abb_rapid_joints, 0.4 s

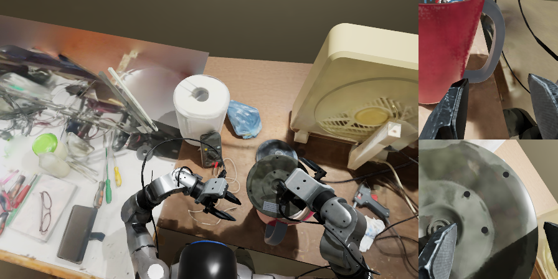R joints 16 -116 -84 -7 57 67 62, 262 -182 311, 73 39 -56, 66 -57 48, 67. L joints -73 41 -25 -14 -71 63 -53, 191 -57 176, -37 -88 -29, -92 32 20, 44. Camera 41 2 937, 43 3 -90, 5 -100 0
T_ROB_R: MoveAbsJ [15.9,-115.6,-83.7,-7.2,56.5,67.1,62.3], vmax, fine, tool0;
T_ROB_R: g_MoveTo 66.7;
T_ROB_L: MoveAbsJ [-73.5,40.6,-24.8,-14.2,-71.2,63.3,-53.3], vmax, fine, tool0;
T_ROB_L: g_MoveTo 43.6;

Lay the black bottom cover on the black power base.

T_ROB_R: MoveAbsJ [12.9,-113.3,-85.0,-12.2,51.4,67.3,63.6], vmax, fine, tool0;
T_ROB_R: g_MoveTo 49.5;
T_ROB_L: MoveAbsJ [-83.7,41.5,-27.1,7.5,-67.4,64.7,-67.7], vmax, fine, tool0;
T_ROB_L: g_MoveTo 64.7;
